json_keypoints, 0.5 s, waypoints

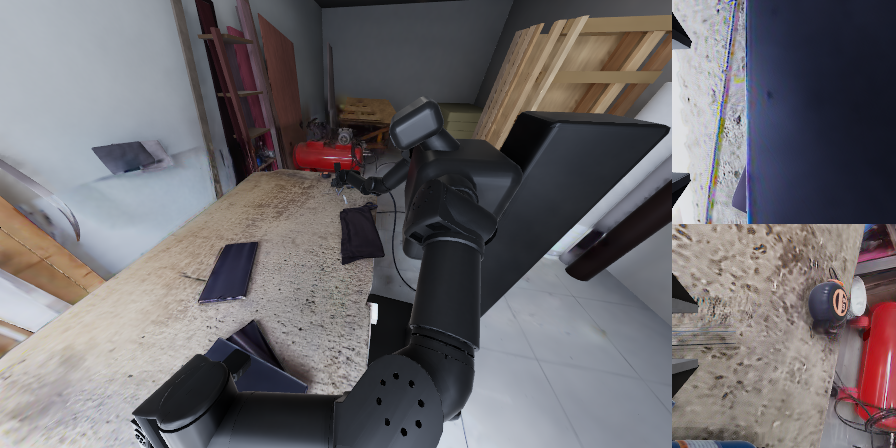R 495 -699 35, 34 -71 -62, -90 -43 0, 35. L 406 646 94, 3 31 -95, -99 11 0, 87. Camera 145 573 700, 21 -76 -62, -96 -27 0
{"right": {"points": [453.8, -614.1, 109.2, 519.3, -687.2, 34.9, 469.9, -710.8, 34.8]}, "left": {"points": [402.1, 609.4, 207.7, 353.0, 651.9, 93.6, 459.2, 640.1, 93.5]}}

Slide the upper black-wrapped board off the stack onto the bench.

{"right": {"points": [453.8, -613.6, 99.6, 519.1, -686.8, 25.5, 470.2, -710.2, 25.3]}, "left": {"points": [401.9, 609.4, 207.7, 353.2, 651.8, 93.4, 458.8, 640.2, 93.5]}}
